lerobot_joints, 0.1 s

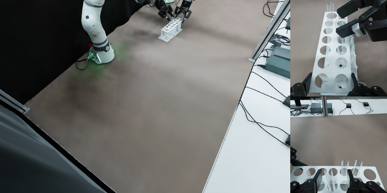R joints 44 30 38 -117 -81 103 136, 303 -2 146, 82 -13 -55, -14 -99 2, 52. L joints -15 17 -32 -137 -87 156 135, 337 86 87, -9 -67 -74, -99 13 0, 72. Camera 859 -1134 859, -36 44 -83, 83 55 -7
{"right_j1.pos": 44.0, "right_j2.pos": 29.8, "right_j3.pos": 38.4, "right_j4.pos": -116.9, "right_j5.pos": -81.5, "right_j6.pos": 103.2, "right_j7.pos": 135.7, "right_grip.pos": 59, "left_j1.pos": -15.1, "left_j2.pos": 17.3, "left_j3.pos": -31.7, "left_j4.pos": -137.0, "left_j5.pos": -87.2, "left_j6.pos": 156.1, "left_j7.pos": 135.2, "left_grip.pos": 81}

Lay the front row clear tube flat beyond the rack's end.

{"right_j1.pos": 43.6, "right_j2.pos": 32.0, "right_j3.pos": 37.6, "right_j4.pos": -115.6, "right_j5.pos": -83.0, "right_j6.pos": 105.0, "right_j7.pos": 136.5, "right_grip.pos": 59, "left_j1.pos": -14.9, "left_j2.pos": 17.3, "left_j3.pos": -31.6, "left_j4.pos": -137.3, "left_j5.pos": -87.2, "left_j6.pos": 156.0, "left_j7.pos": 135.3, "left_grip.pos": 35}
